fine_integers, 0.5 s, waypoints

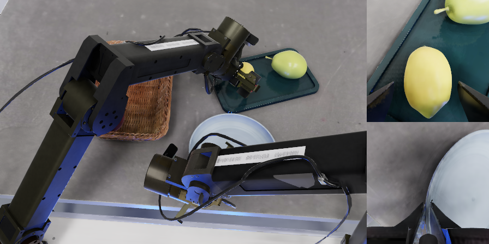R 167 -30 37, 47 -8 -88, 72 -54 44, 6. L 458 -97 38, 46 -40 -79, -65 -76 0, 73. Camera -120 2 712, 54 3 -84, 8 -100 1
16675,-2998,3713,24534,13115,5541,559,45837,-9660,3848,26049,-9694,8901,7282

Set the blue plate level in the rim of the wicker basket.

17197,-1955,9913,24316,12857,6021,0,44810,-6730,11448,26049,-9727,8913,7320
